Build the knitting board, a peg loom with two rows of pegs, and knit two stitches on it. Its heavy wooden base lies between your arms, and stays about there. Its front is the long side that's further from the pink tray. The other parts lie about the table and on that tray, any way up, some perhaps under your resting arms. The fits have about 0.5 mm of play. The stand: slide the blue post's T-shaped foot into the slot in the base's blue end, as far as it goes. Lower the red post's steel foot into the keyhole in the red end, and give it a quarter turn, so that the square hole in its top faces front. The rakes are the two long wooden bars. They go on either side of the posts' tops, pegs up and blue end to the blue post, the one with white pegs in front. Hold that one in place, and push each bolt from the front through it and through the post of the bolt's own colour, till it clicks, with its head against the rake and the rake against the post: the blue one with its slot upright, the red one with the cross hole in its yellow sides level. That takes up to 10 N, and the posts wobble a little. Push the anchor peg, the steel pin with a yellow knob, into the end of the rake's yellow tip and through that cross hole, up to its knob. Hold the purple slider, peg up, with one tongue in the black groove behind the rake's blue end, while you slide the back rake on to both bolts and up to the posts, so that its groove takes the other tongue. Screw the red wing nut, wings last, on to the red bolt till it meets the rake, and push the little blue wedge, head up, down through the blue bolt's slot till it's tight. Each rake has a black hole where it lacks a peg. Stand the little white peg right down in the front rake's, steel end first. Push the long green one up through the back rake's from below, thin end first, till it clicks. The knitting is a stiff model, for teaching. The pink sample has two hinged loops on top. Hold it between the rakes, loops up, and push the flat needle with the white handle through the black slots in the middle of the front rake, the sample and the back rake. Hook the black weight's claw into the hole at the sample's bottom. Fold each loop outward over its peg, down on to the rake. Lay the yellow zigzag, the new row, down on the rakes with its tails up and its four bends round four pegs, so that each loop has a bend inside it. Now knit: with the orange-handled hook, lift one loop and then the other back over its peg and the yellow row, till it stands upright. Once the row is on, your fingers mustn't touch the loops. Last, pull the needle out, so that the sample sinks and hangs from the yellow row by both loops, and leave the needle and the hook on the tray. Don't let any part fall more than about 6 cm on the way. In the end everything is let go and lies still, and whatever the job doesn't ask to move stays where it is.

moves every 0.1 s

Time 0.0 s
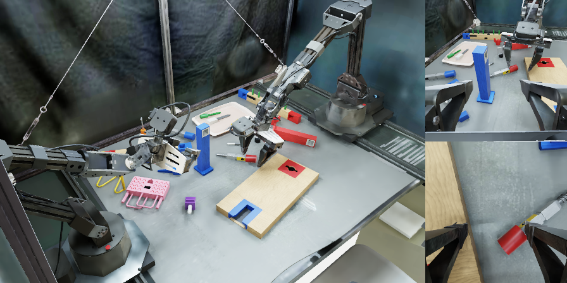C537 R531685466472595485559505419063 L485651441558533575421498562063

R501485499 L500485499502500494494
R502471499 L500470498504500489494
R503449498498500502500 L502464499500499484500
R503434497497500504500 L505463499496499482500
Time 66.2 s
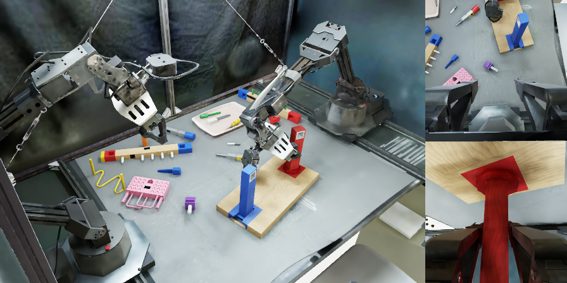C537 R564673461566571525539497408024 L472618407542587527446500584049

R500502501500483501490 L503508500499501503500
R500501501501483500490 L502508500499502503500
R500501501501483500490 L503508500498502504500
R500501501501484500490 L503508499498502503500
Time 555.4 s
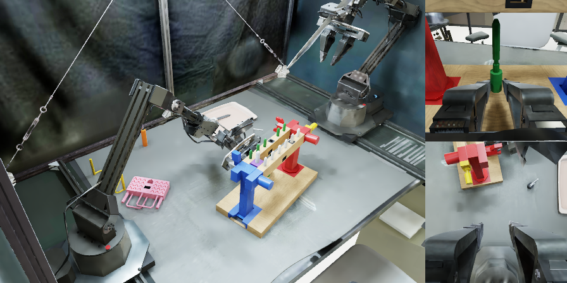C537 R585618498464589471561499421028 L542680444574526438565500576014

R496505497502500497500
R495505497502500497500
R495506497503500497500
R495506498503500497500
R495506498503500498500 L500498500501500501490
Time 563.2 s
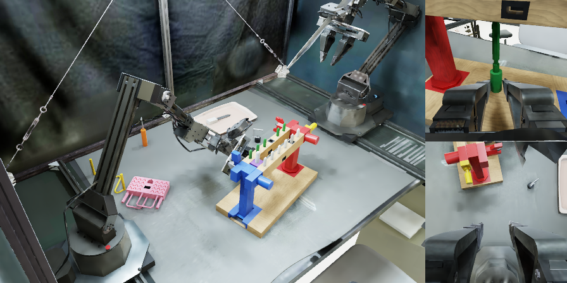C537 R585618498465589472561499421028 L542678444586529459543502590014

R496506497502500497500 L499507499
R495505497502500498500 L499508499
R495505497503500498500 L499507499
R495505497503500498500 L499507498
R496505497502499497500 L499508498
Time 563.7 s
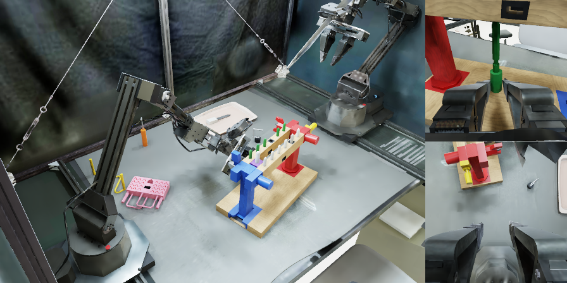C537 R585618498465589472561499421028 L542678444586529459543502590014

R496505497502499497500 L499507499
R495506497502500497500 L499507498
R495505497502500498500 L499507499
R495505498503500498500 L500501500500500499490
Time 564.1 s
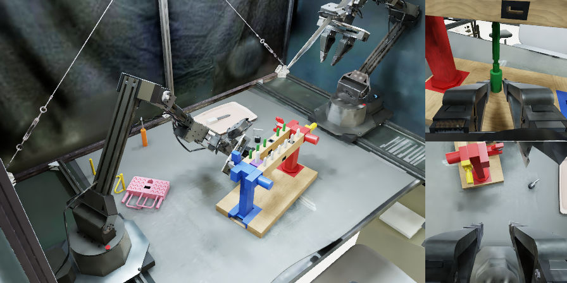C537 R586618498465589471562499421028 L542678444586529459543502590014

R495505498503500498500 L502494502501500497490
R495506498503500498500 L502494501
R495505497502500497500 L501496501
R496505497502500497500 L501496501
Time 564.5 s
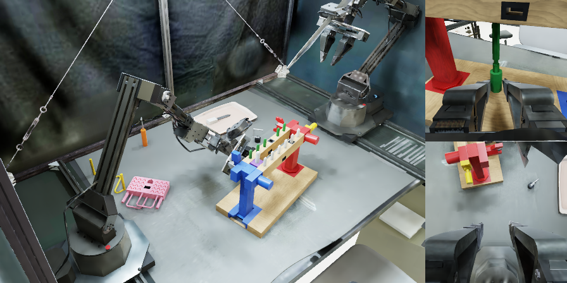C537 R585618498465589471562499421028 L542678444587528459543501590014

R495505497502500497500 L501495501
R495506498503500497500 L501496501
R495505498503500498500 L501496501
R495505498503500498500 L501496501
R495505497502500498500 L501497500
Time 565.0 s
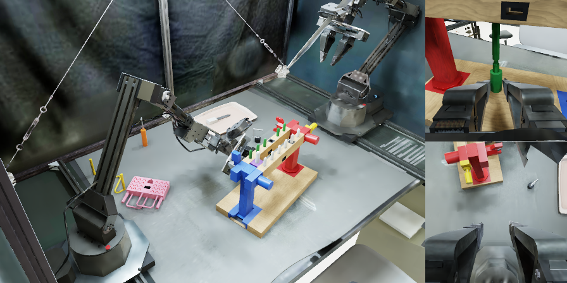C537 R585618498465589471562499421028 L542678444587528459543501590014

R495506497502500497500 L501496501
R495505497502500497500 L501496501
R495505497502500497500 L501496501
R495505498503500498500 L501496501
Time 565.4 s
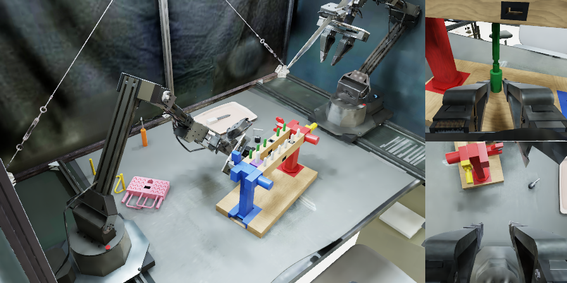C537 R586618498465589471562499421028 L542678444587528459543501590014

R495505498503500498500 L500497501
R495505497503500498500 L501496502
R495505497502500497500 L501496501
R496505496502500497500 L501496501
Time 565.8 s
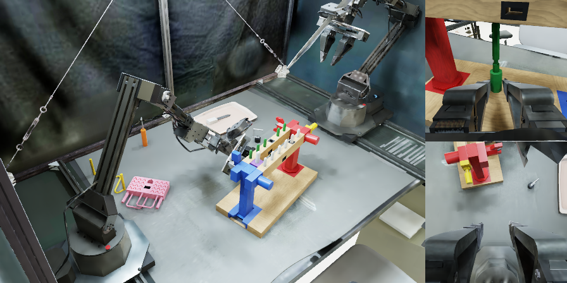C537 R585618498465589471562499421028 L542678444587528459543501590014

R495505497502500498500 L501492501
R495505497502500498500 L502488501
R495505498503500498500 L502485501
R495505498503500498500 L501483502
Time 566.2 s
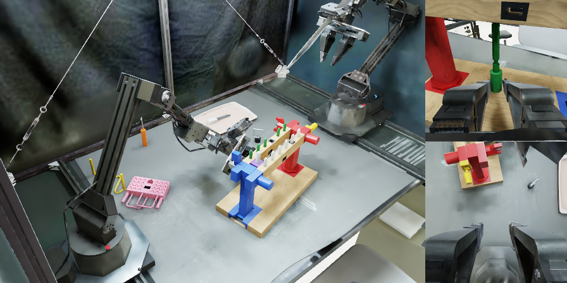C537 R585618498464589472561499421028 L542678444586529458543503590014

R495506497502500497500 L502483503
R496505497502500497500 L502483503502500497490
R495505497502500497500 L502483503502500496490
R495505498503500498500 L503483504502500496490
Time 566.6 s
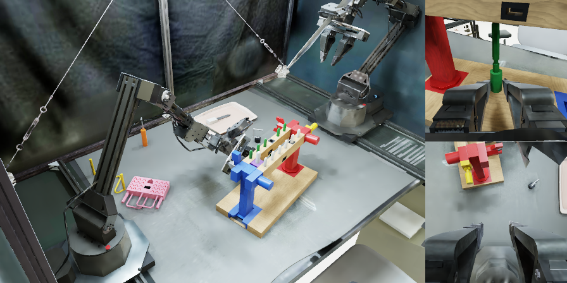C537 R586618498465589471562499421028 L542678444586529458543503590014

R495505498503500498500 L503483503502500496490
R495506498503500497500 L503483503502500496490
R495505497502500497500 L503483503502500496490
R495506497502500497500 L503483503502500496490
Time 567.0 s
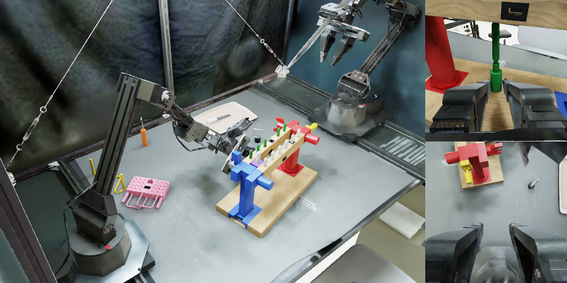C537 R586618498465589471562499421028 L542678444586529458543503590014

R495506497502500497500 L503483503502500496490
R495505498503500498500 L503483503502500496490
R495505498503500498500 L503483503502500496490
R495505497503500498500 L503483503502500496490
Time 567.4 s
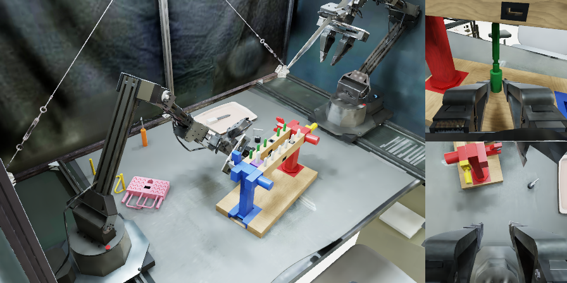C537 R585618498465589472561499421028 L542678444586529458543503590014

R495505497502500498500 L503483503502500496490
R495505497502500498500 L503483503502500496490
R495505497502500497500 L502489502501500498490
R495505497502500497500 L501495501
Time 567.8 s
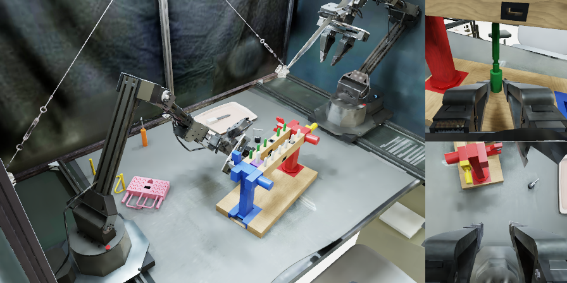C537 R586618498465589471561499421028 L542678444586529458543503590014

R495505497502500498500 L501497500500500499490
R495505498503500498500 L500499500
R495505497503500498500 L500500500500506500490
R495505497503500498500 L501501500500512499490
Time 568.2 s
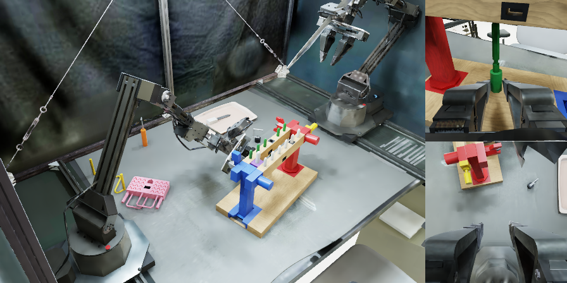C537 R585618498464589472561499421028 L541678444585529455546503589014

R496505497502499497500 L501503500499516499490
R496505497502499497500 L501504499499517499490
R495505498502500497500 L500505499499517500490
R495505498503501498500 L500506499499518500490
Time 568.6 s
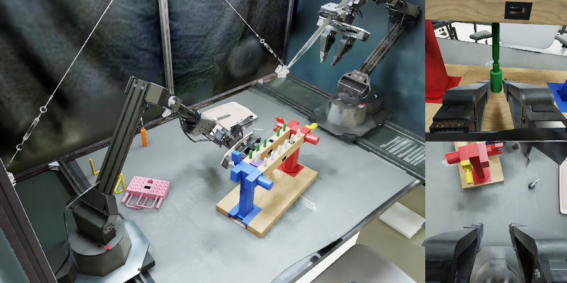C537 R585618498465589471561499421028 L542678444574528439563503578014

R495505498503500498500 L500507499499518500490
R495506497503500497500 L500508499500517500490
R495505497502500497500 L499509498500517501490
R495505497502500497500 L499510499499517502490
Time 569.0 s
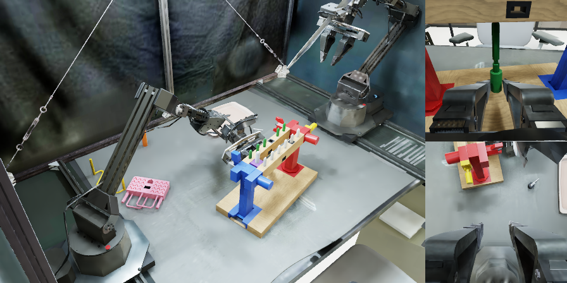C537 R585618498465589471561499421028 L541678444560527425578501563014

R495505497502500497500 L500509499499511502490
R495505498503500498500 L500510499500505502490
R495505498503500498500 L500510500
R495505497503499498500 L500510501
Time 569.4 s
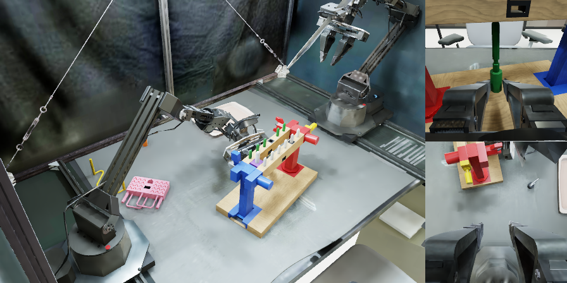C537 R585618498465589471561499421028 L541678443555526421582501557014

R496505497502500497500 L500509501
R496505497502500497500 L500509501
R495505498503500498500 L500507501
R495505497503499498500 L501505500
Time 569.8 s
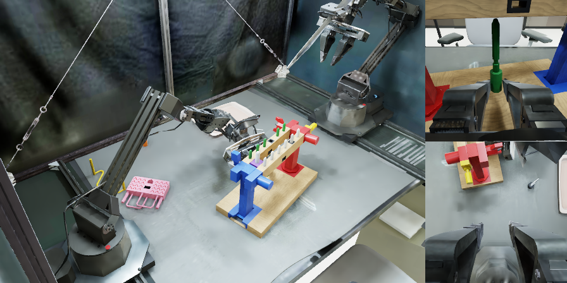C537 R585618498465589471561499421028 L541679443554527420582502557014

R496505497502500497500 L500505501
R496505497502500497500 L500505500
R495505497502500497500 L500505500
R495505498503500498500 L500504500
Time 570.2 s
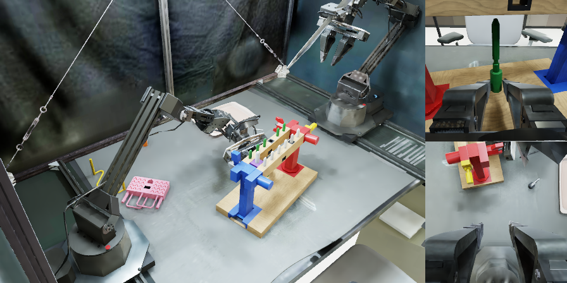C537 R586618498465589471561499421028 L541679443554527421582502557014

R495505498503500498500 L500504500
R495506498503500498500 L500504500
R496505497502500497500 L500502500
R496506497502500497500 L500502500
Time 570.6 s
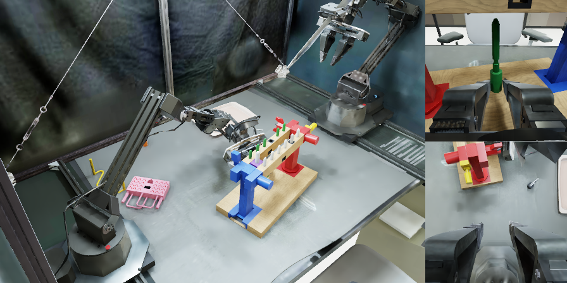C537 R585618498465589472561499421028 L541680443554527421582502557014

R496506497502500497500 L501502500
R495505497502500497500 L500502500
R495505498503500498500 L500502500
R495505498503500498500 L500503500
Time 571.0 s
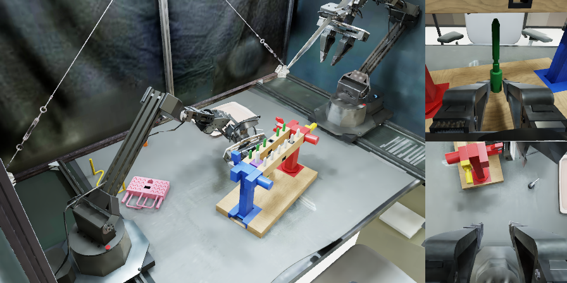C537 R585618498465589471561499421028 L541680443554527421582502557014

R495506497503499498500 L501502500
R496505497502500497500 L500502500
R496505497502500497500 L501502499
R495505497502500497500
R495506497503500497500
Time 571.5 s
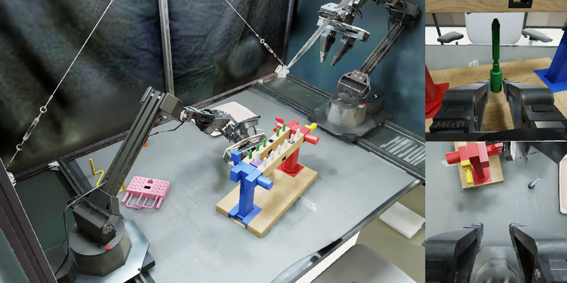C537 R586618498465589471561499421028 L541680443554527421582502557014

R495505498503500498500 L500502500
R495506498503500498500 L500502500
R495505497502499498500 L501494501500500499490
R496505497502500497500 L502485502501500498490
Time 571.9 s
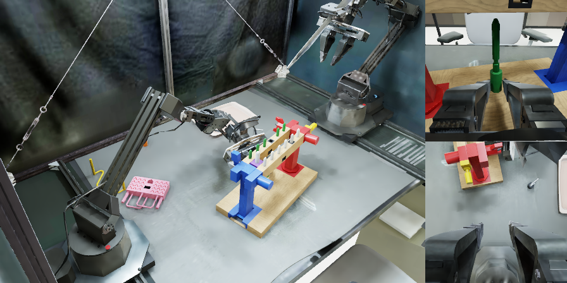C537 R585618498465589471561499421028 L541680443554527420582502557014

R495505497502500497500 L502486502
R495506497503500498500 L502489503
R495506498503500497500 L502491502
R495505498502500498500 L502491502
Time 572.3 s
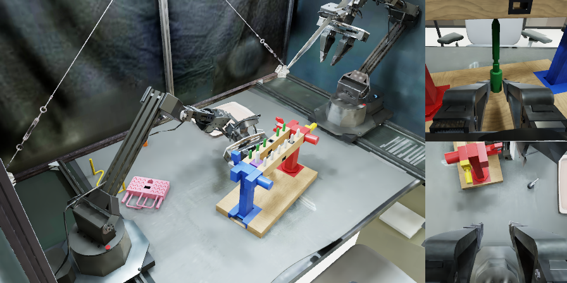C537 R585618498465589471561499421028 L541679443554527420582502557014

R495506497502500497500 L502491502
R495505497502500497500 L502491502
R495506498503500497500 L502491502
R495506498503500498500 L501491501
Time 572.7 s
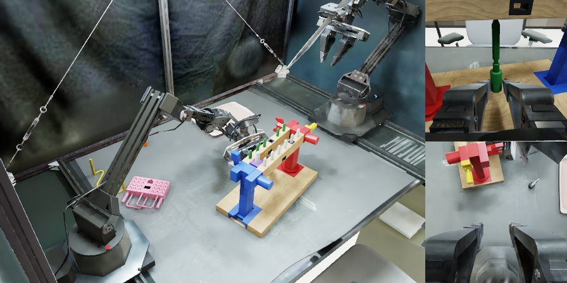C537 R586618498465589471561499421028 L541679443554527420582502557014

R495505498503500498500 L502492502
R495505497503500498500 L501492501
R496506497502500497500 L502492502
R496505497502500497500 L502492502
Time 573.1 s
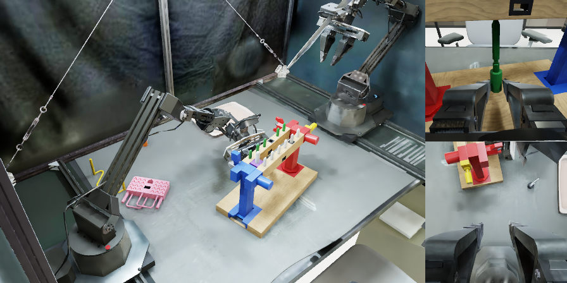C537 R585618498465589471561499421028 L541679443554527420582502557014

R495505497502500498500 L501492501
R495505498502500498500 L501492501
R495505498503500498500 L501492501
R495505498503500498500 L501493501
R495505497502500498500 L501492501
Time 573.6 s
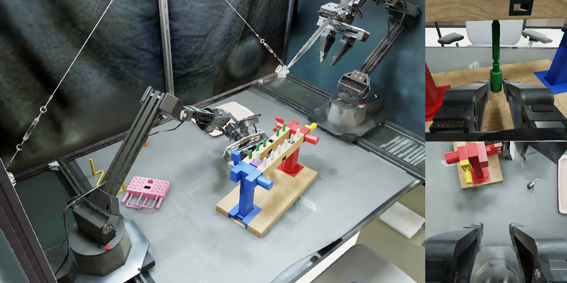C537 R585618498464589472561499421028 L541679443554527420582502557014

R496506497502500497500 L501492501
R495505497502500497500 L502488501
R495505497502500497500 L502484501501500498490
R495505498503500498500 L501482501
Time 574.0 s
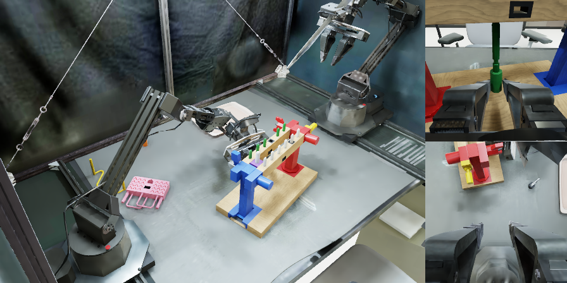C537 R586618498465589471561499421028 L541678443554527420582502557014

R495505498503500498500 L501481501
R495505498503500498500 L502480502502500497490
R495505497502500497500 L502481501501500497490
R496505497502499497500 L503481502502500496490
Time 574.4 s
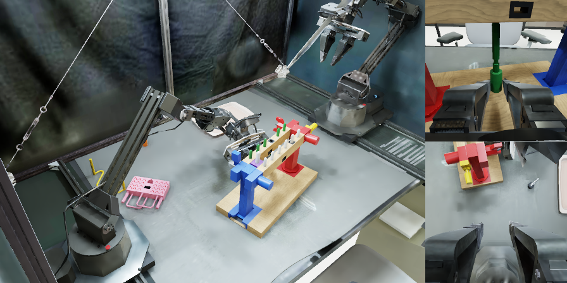C537 R586618498465589471561499421028 L541678443554527420582504557014

R495505497502500497500 L502481502502499496490
R495505498503500498500 L503481502502500496490
R495505498503500498500 L503480502502500496490
R495505498503500498500 L502481502502500496490
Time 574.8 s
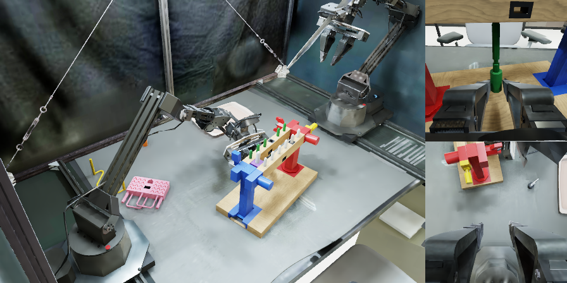C537 R585618498465589471561499421028 L541678443554527420582504557014

R495505497502500497500 L502481502501500496490
R495505497502500497500 L502481502502500496490
R496506497502500497500 L502481501501500496490
R495505498503500498500 L502481502502500496490
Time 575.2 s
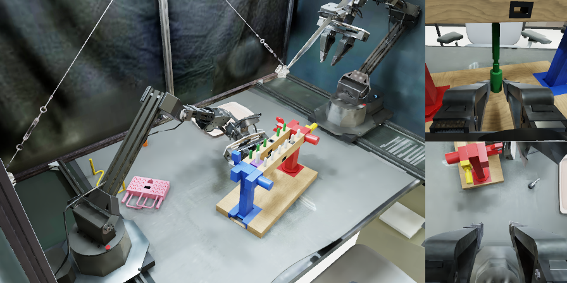C537 R586618498465589471561499421028 L541678443554527420582504557014

R495506498503500498500 L502481502502500496490
R495505497502500498500 L502481502502500496490
R495505497502500497500 L502481502502500496490
R495505497503500497500 L502481502502500496490
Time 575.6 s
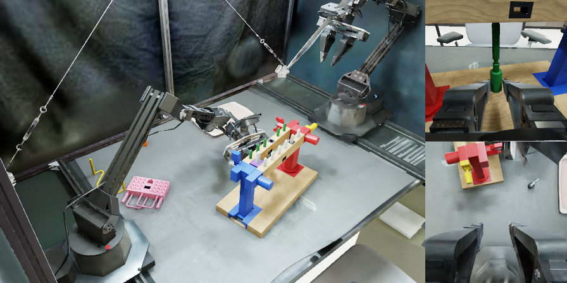C537 R585618498465589471561499421028 L541678443554528420582504557014

R495505497502500498500 L502481502501500496490
R495505497502500498500 L502482502501499496490
R495505497502500498500 L502482502501500496490
R495506497503500497500 L502482501501500496490
R495505498503500497500 L503482502501499496490
R495505497502500498500 L503482502501500496490
R495505497503500498500 L503482502501500496490
R495505497503500498500 L502483502501500496490
R495506497502500497500 L502483502501499496490
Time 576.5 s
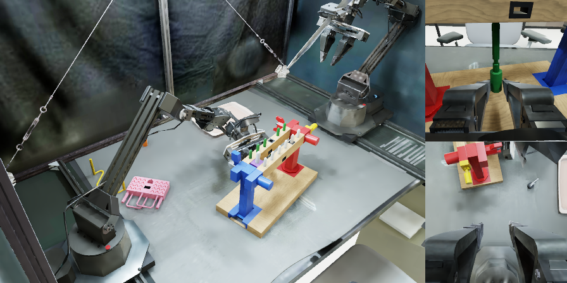C537 R585618498464589471561499421028 L541678443554528420582503557014

R495505497502500497500 L503482503501499496490
R495506498503500497500 L503482502501500496490
R495505497503500498500 L503482502501500496490
R495506497503500497500 L502482502501500496490
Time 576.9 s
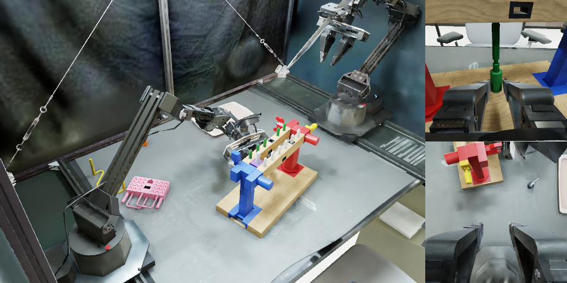C537 R585618498465589472561499421028 L541678443554528420582503557014

R495505497502500497500 L503482502501499496490
R495506497502500497500 L502488501501500497490
R495505497502500498500 L501493500501500498490
R495505498503500498500 L501495500500500499490
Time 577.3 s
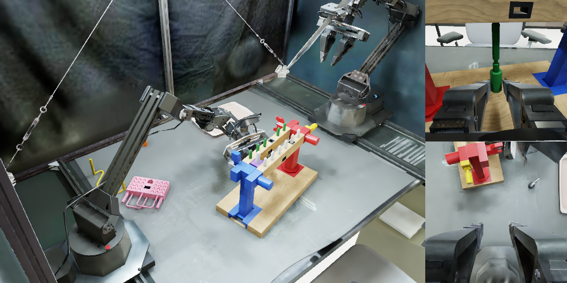C537 R586618498465589471561499421028 L541678443554528420582503557014

R495505498503500498500 L500499499
R495505497503499498500
R496505497502499497500 L501500499500495500490
R496505497502499497500 L501502499500490500490
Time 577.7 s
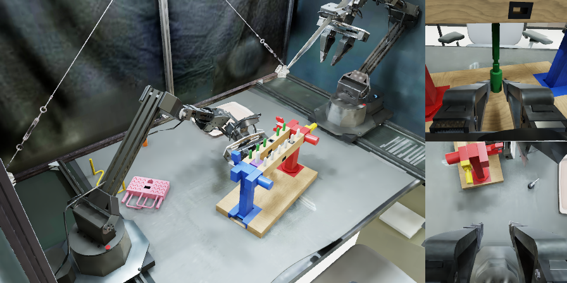C537 R586618498465589471562499421028 L542678443556527422581503559014

R495505497502500497500 L501502501501485500490
R495506498503500497500 L500503501500484500490
R495506498503500498500 L498506502500483501490
R495505498503500498500 L497507504500483501490
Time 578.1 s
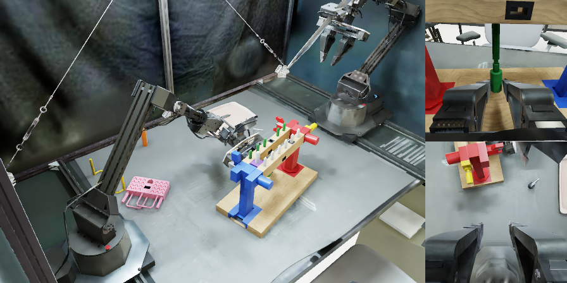C537 R585618498465589471562499421028 L543678442569528433569503573014

R495505498503500498500 L498506503500484501490
R495505497502500497500 L497506503500484501490
R495505497502500497500 L497506503500489501490
R495505497502500498500 L497505502500494501490
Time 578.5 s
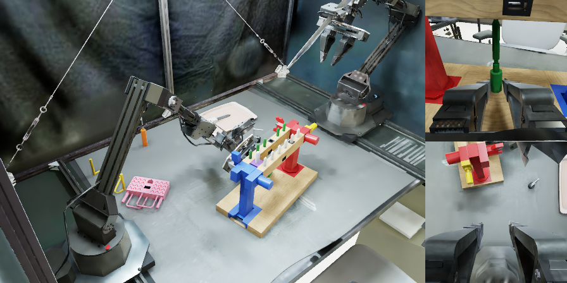C537 R586618498465589471562499421028 L543679443578528445557502582014

R495505498503500498500 L496504502
R495505497503500498500 L496504501
R496506497502500497500 L496504502
R496505496502500497500 L496504502
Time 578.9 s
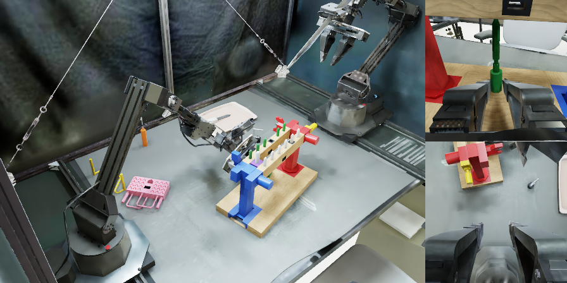C537 R585618498465589471561499421028 L543679443579528445556502583014

R495505497502500498500 L496504502
R495505498502500498500 L496504502
R495505498503500498500 L496504502
R495505498503500498500 L496504502
R495505497502500498500 L497504501
R495506497502500497500 L498504499
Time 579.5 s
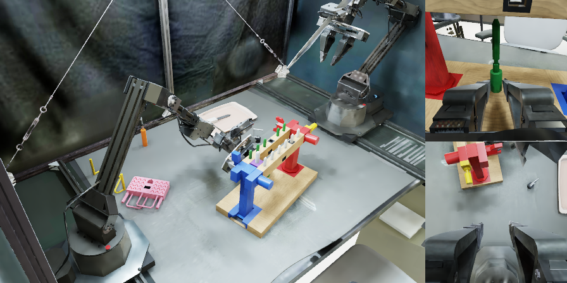C537 R585618498465589472561499421028 L542680443579528446556502583014

R496505497502500497500 L499503499
R495505497502500497500 L499502500
R495505497502500498500
R495506498503500498500
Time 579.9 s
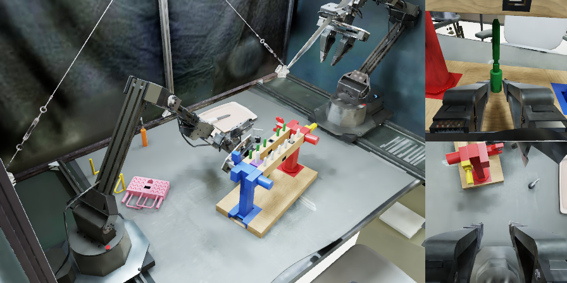C537 R586618498465589471561499421028 L542680443579528446556502583014

R495505498503500498500 L499502500
R495505498503500498500
R496505497502500497500 L500502499
R496505497502500497500 L499502499
